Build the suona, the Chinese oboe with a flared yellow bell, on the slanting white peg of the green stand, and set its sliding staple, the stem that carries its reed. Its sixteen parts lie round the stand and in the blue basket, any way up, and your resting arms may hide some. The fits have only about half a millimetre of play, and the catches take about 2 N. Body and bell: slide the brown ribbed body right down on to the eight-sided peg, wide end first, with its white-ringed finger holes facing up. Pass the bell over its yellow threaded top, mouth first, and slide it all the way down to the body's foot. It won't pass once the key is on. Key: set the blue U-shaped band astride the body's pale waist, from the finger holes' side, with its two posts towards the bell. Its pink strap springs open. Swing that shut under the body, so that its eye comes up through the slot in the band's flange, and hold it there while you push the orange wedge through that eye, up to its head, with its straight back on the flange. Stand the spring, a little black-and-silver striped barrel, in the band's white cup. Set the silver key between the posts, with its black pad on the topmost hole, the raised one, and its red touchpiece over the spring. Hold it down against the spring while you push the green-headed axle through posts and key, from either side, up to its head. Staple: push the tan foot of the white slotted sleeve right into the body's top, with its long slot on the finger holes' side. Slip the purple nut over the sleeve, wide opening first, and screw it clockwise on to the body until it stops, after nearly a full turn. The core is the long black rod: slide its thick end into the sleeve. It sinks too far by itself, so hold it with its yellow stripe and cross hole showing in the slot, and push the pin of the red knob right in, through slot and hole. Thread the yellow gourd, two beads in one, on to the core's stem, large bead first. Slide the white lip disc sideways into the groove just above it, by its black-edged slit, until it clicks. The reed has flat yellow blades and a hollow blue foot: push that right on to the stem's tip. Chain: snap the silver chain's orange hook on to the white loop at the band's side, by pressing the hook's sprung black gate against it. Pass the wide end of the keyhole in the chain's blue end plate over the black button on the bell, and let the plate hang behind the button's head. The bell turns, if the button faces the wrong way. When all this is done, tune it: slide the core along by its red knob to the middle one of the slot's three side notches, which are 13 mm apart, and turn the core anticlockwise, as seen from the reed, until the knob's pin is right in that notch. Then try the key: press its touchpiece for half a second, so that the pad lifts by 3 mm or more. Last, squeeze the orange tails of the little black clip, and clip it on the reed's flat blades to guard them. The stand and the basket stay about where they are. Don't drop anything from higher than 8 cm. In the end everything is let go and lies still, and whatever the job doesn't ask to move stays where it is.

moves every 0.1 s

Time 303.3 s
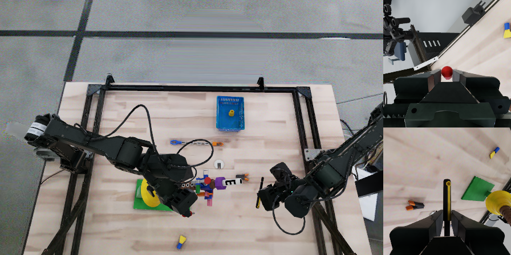C566 R557729290437577505429445457011 L499695270552564444447576538016

R499494500504498504490 L504493504495497502490
R499494500505498504490 L504494505495497502490
R499491500506497506490 L506492506493496502490
R498489500507496507490 L508489508492495503490
R498490501506497506490 L508491507492495503490
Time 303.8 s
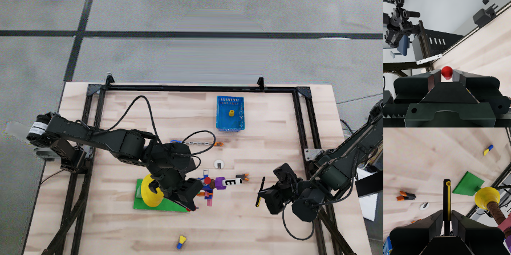C566 R556725291430571509436444448011 L502691274553560441441577525016

R498489501507497507490 L508491507492495503490
R499489500507496507490 L509492508491495503490
R499489500508496507490 L509491508491494503490
R499491500506497506490 L507493506493496502490
R498491501506497506490 L508494507493496503490
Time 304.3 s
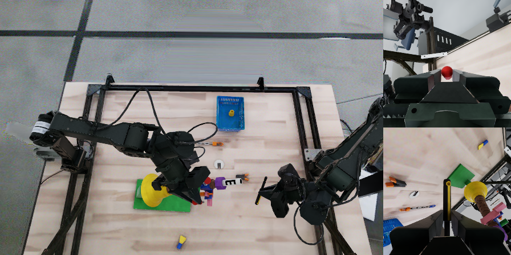C566 R556721291422561513446444437011 L506687277556555438436576509016

R498489501507497507490 L509494507491495504490
R498488500508496508490 L511494508490494504490
R499492500506497505490 L508496506493496503490
R499492501506497505490 L508496507493497503490
R499489500507497507490 L510495508491496504490
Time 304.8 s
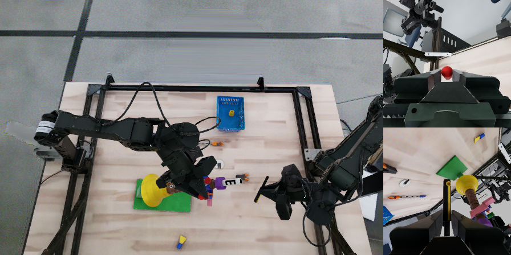C566 R555717292415551515455448427011 L511684281558549435431572494016

R499487500508496508490 L511495509490495504490
R499491500505497506490 L508497506493496503490
R499492500506497505490 L507497506493497503490
R499490500507496506490 L508496508491496504490
R499487501508496508490 L511495511490495504490
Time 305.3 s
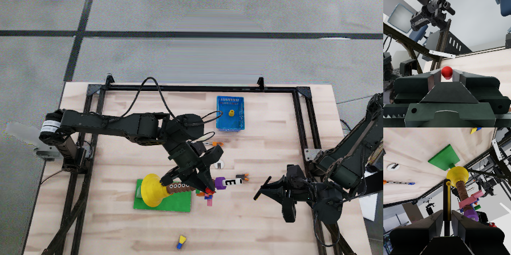C566 R554712292409540515466453418011 L516683285560543432428566478016

R499491500506497506490 L508496508493497503490
R499491500506497506490 L507496507493498503490
R499490500507497507490 L508496509492497504490
R498488501508496507490 L510495512490496505490
R499491500505497505490 L507497508493497503490
